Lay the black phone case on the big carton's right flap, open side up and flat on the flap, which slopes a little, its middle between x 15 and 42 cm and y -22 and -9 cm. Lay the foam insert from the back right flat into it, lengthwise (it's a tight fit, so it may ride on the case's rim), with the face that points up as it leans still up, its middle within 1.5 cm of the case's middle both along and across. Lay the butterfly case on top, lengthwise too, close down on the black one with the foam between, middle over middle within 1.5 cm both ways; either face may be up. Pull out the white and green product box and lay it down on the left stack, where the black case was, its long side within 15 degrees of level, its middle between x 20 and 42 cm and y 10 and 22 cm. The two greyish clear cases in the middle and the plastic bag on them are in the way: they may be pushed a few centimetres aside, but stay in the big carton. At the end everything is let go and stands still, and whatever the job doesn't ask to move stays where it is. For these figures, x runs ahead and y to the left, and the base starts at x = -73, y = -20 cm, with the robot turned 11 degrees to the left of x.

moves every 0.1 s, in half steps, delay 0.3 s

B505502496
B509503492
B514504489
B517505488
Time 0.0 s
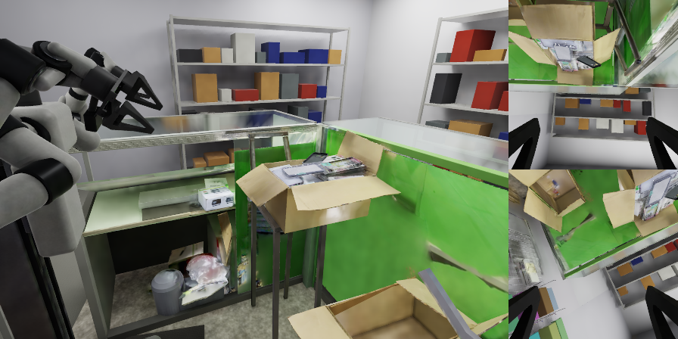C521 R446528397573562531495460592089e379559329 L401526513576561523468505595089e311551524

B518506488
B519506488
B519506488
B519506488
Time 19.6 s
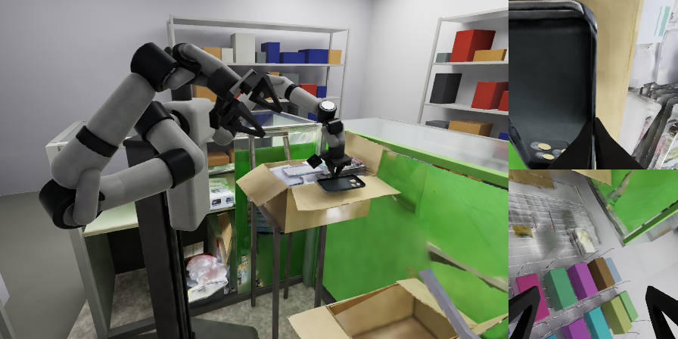C521 R508528386578562489543460581089e416559361 L576599488513597521469484594002e508517533

L495518493
L495516495
L497510496
L497504496
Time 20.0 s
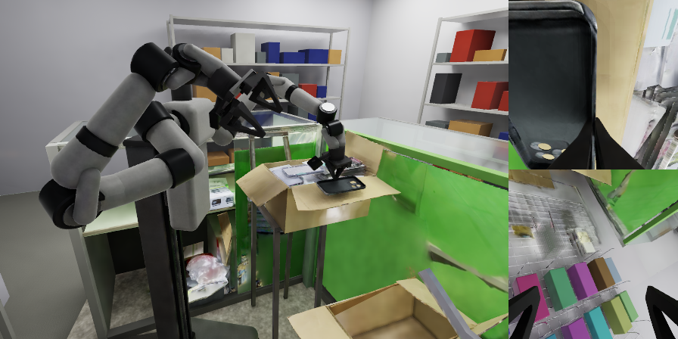C521 R508528386578562489543460581089e416559361 L576601487513597521469484594002e509518532

hold
hold
hold
hold
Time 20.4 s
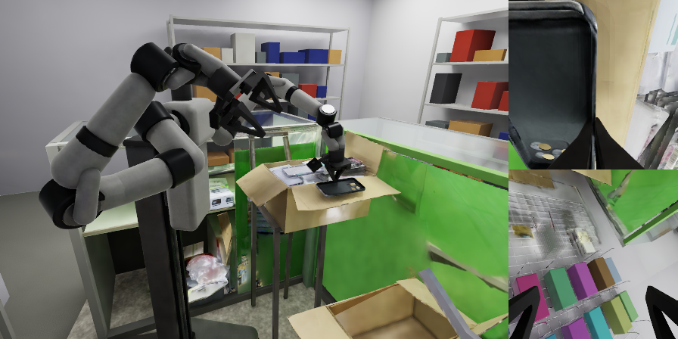C521 R508528386578562489543460581089e416559361 L576602487512597521469484594002e509518532

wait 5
L500506502498502500498
L500510502496502501498
L499512504494502501498
L499512504
L499512506494500501498
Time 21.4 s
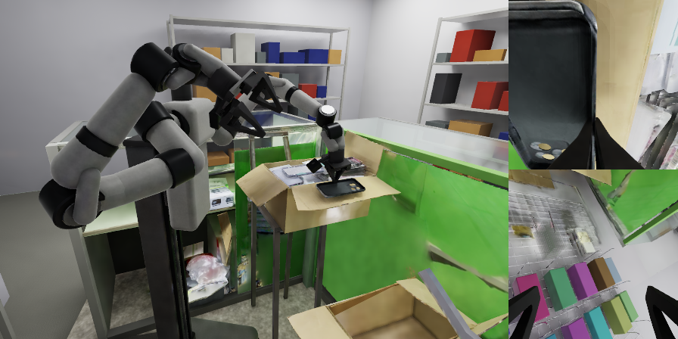C521 R508528386578562489543460581089e416559361 L576603486513597521470484594002e509518532

L499514506494500501499
L499514508494500501499e498496502
L497514507494500501499e500494500
L500500500500500500498
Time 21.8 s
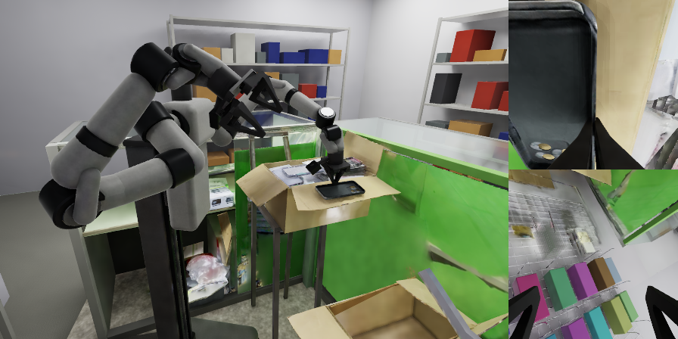C521 R508528386578562489543460581089e416559361 L576605486514598517471488595002e509520533

L500500500500500500499
hold
hold
L498500502500500500517
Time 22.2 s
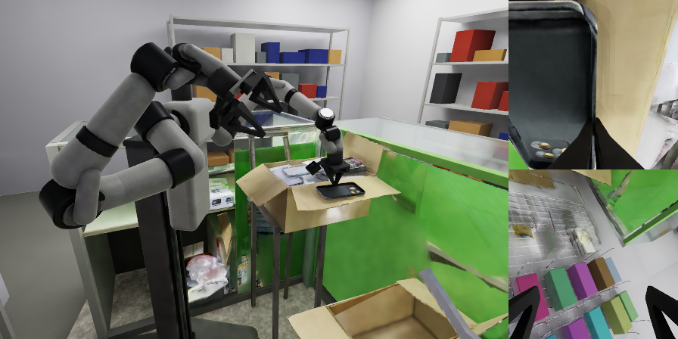C521 R508528386578562489543460581089e416559361 L576606486514598513471491595002e509519533

L500500502500500500517
L501502504500500500511
L503500506
L503500504
L501500504
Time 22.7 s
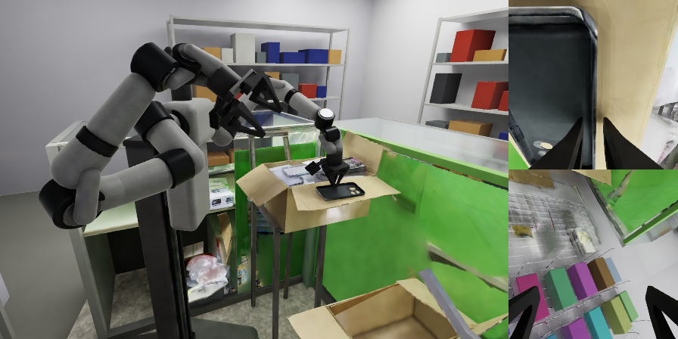C521 R508528386578562489543460581089e416559361 L575606486514598513472492596017e509519533

L500486502
L498472500
L515454518504500497510
L537442536507498493510
L552454554508498488506
L555470559508498488500
L553484560508498490500
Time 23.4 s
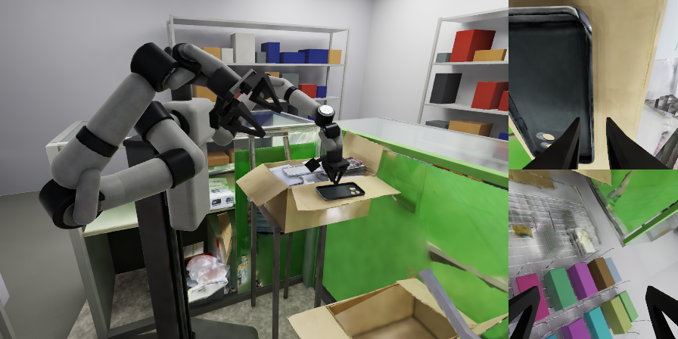C521 R508528386578562489543460581089e416559361 L576602487515598514473490596024e508518533

L535490534505500493500
L533498535505500493500
L540510544507500493500
L549512556507498493500
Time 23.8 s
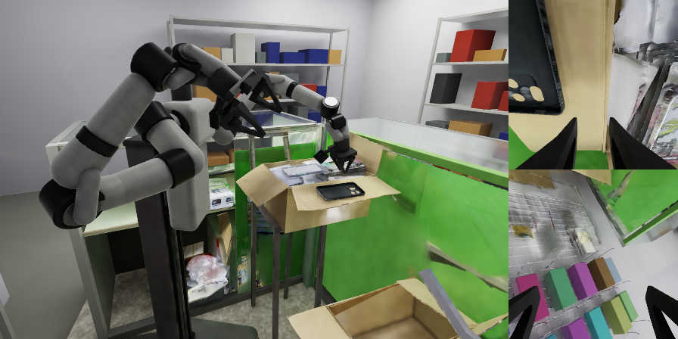C521 R508528386578562489543460581089e416559361 L587595497523596519470488595027e508517534

L541516550507500493500
L533518539507500495500
L526520534506500497500
L519516527
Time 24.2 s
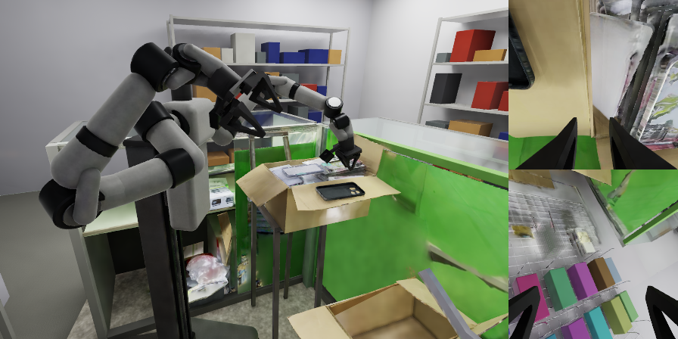C521 R508528386578562489543460581089e416559361 L596596505529593522470487594027e509519533

L516512522504500497500
L515510518
L511510518504500497500
L511508518
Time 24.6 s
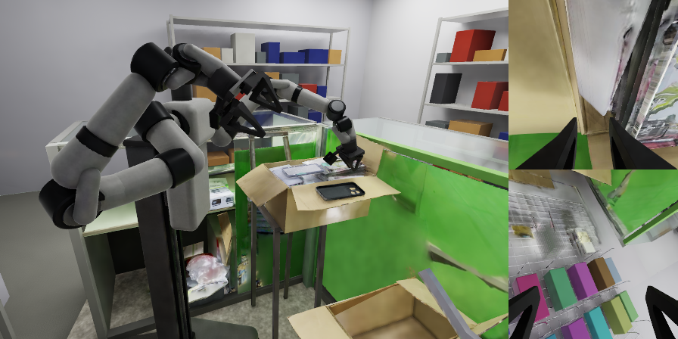C521 R508528386578562489543460581089e416559361 L601599511532592525470485594027e511522531

L509508515
L507506515
L506506513502498500500
L509508515504500497500
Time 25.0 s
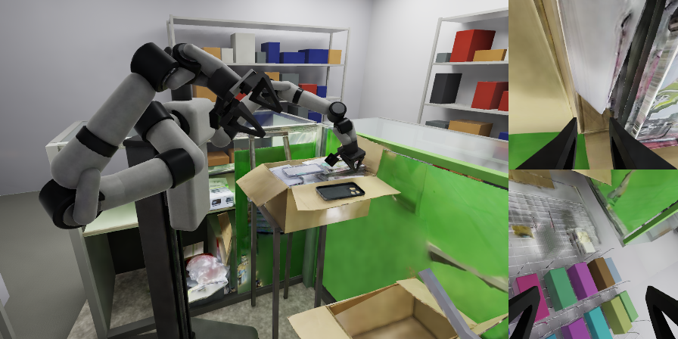C521 R508528386578562489543460581089e416559361 L603600513533591525470485594027e512523530

L507508515
L502506512
L501502508
L503500508
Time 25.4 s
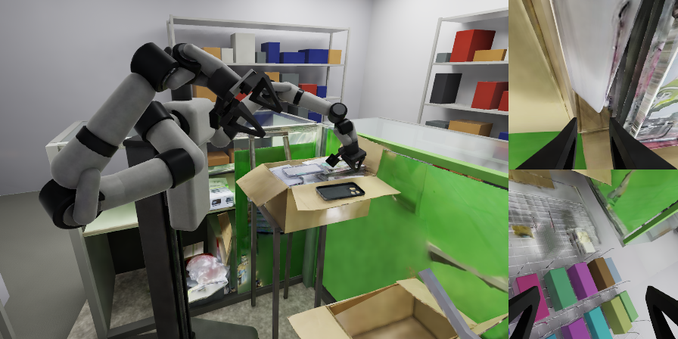C521 R508528386578562489543460581089e416559361 L605601514535590526470484594027e512524530

L503500508
L503500508
L501500506
L501502506
L501502508
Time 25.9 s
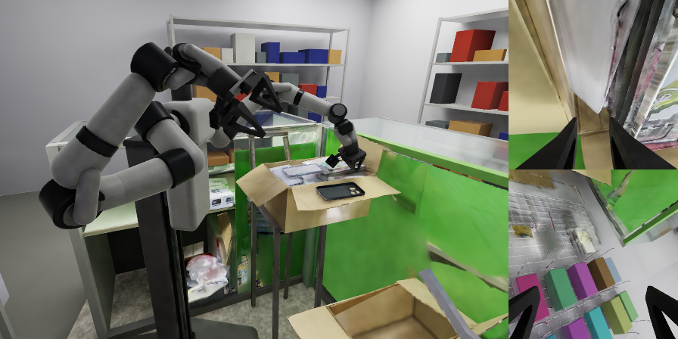C521 R508528386578562489543460581089e416559361 L605601515535590526470484594027e513524530

L501502506
L501502506
L501502506
L499502508
L501502508
L501500506
L501500506
L501502504
L501500504
L501500504
L501500504
L499500504
L499500504
L501500504
L501500504
L501500504
L501500504
L500508512500498502500
L501516518
L498526523498498502500
L498530523497498505500
L499528518
L502524510
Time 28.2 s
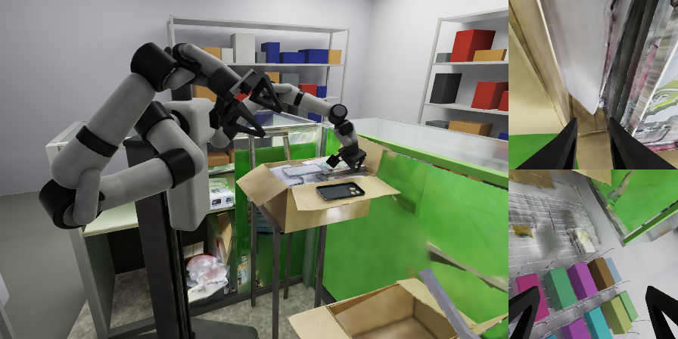C521 R508528386578562489543460581089e416559361 L606602517535590527469484594027e513525529

L500526498
L502526500
L503524504e508506486
L503524504e508504486
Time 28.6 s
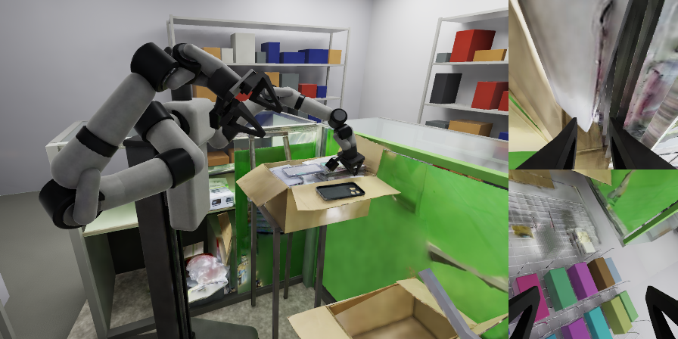C521 R508528386578562489543460581089e416559361 L606608520533591526468485594027e514528529

L503518504
L501518504
L499514504
L497510507
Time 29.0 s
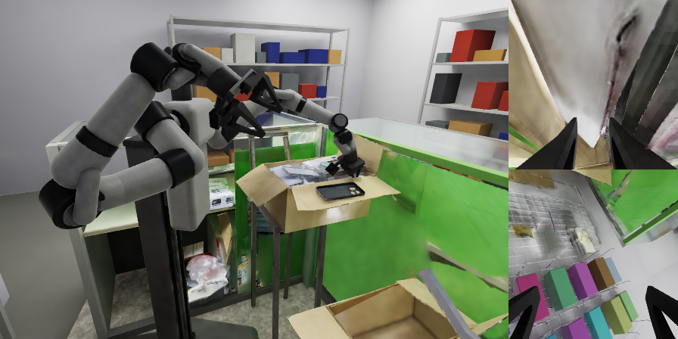C521 R508528386578562489543460581089e416559361 L606612519533591526469485594027e515530527

L497508505500498502473
L496506503500498502473
L494508501498500500485
L490512502492500501493
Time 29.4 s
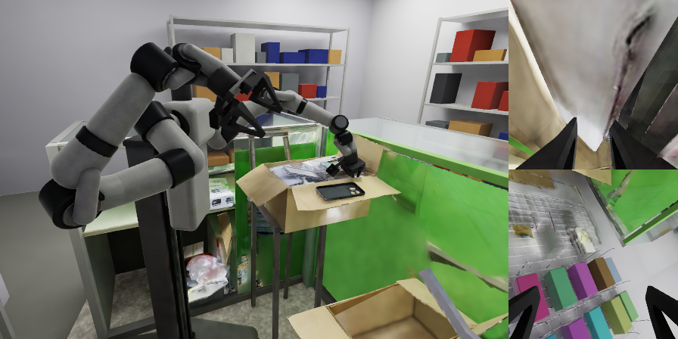C521 R508528386578562489543460581089e416559361 L607613519533591526469485594027e516531526

L490512492488500500493
L492508491486500501494
L492508491486500501495
L494506489486500499495
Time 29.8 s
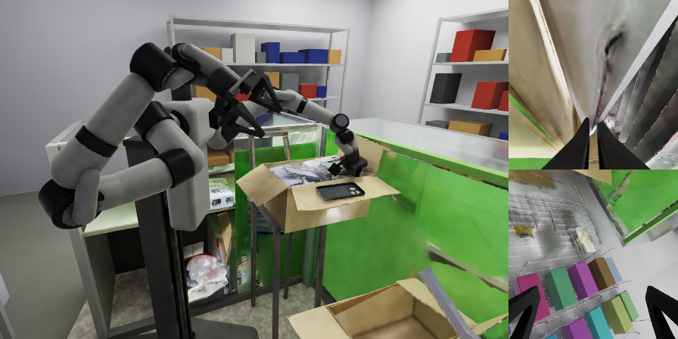C521 R508528386578562489543460581089e415559361 L609611517536591522469489594006e515530526

L495502485486500499495e495492507
L497502482486500499500e497490505
L498492488487500498500
L500484490487500496500
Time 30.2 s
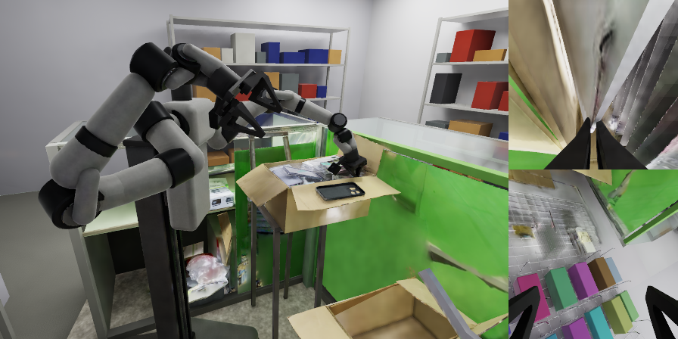C521 R508528386578562489543460581089e415559361 L609611516538592514468499595004e514531529

L501464492491500497497
L504448497
L502418498
L496402501
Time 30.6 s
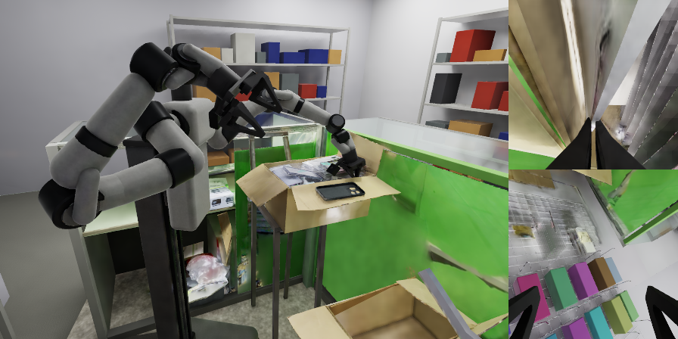C521 R508528386578562489543460581089e415559361 L607612514538592507468506595003e513530530

L488402492495500495498
L484414480491500494498
L471444461477498488498
L462462450468498481498
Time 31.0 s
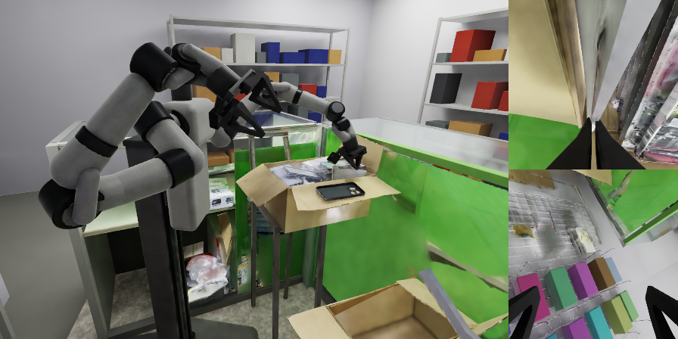C521 R508528386578562489543460581089e415559361 L607598515538592506468507595003e510523534

L470482469479500487498
L475482472479498487498
L469478455472496483498
L468484455476500488498
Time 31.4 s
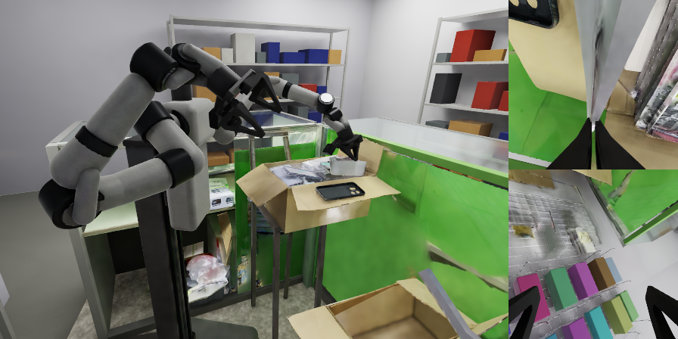C521 R508528386578562489543460581089e415559361 L601588507545589494469522593003e503519543

L474490466475498486498
L472488456470496479498
L469500461477500488498
L475522476480498491498
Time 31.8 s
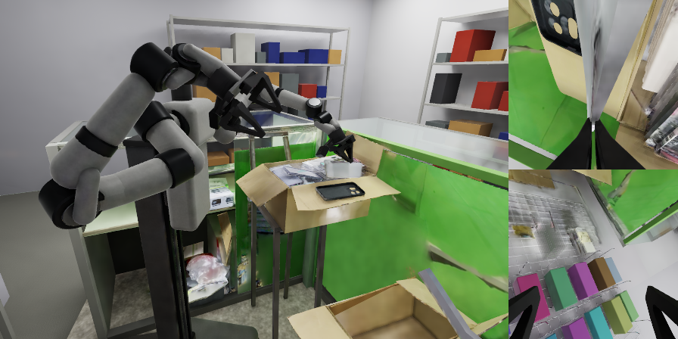C521 R508528386578562489543460581089e415559361 L595586499553582480470540587003e494525552

L484516479477498486498e482524515
L474522468477500488498e484522513
L485516486489500496498
L494502491491500494498
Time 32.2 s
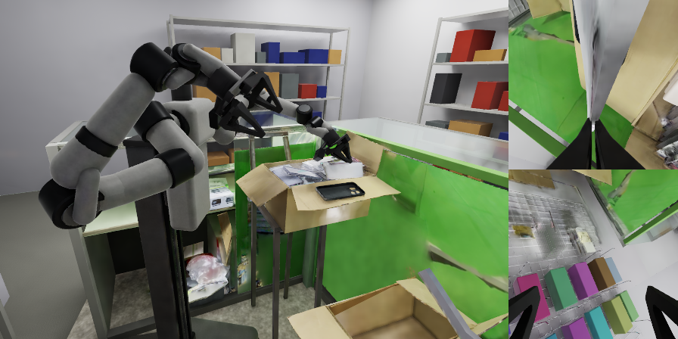C521 R508528386578562489543460581089e415559361 L590586492563571468475557578003e489532557

L492506487490500492498
L489510486489500494498
L487516486491500497498e500498500
L494508489493500495498e502494500
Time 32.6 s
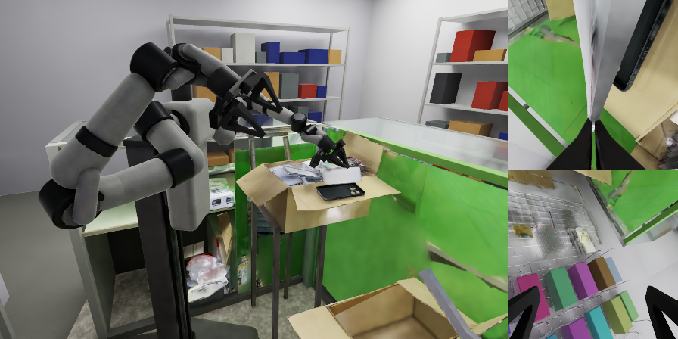C521 R508528386578562489543460581089e415559362 L588590489566565462477565572003e487535559

L494502491495500495498
L496496491493500493498
L494502487493500495498
L492506489e506492497
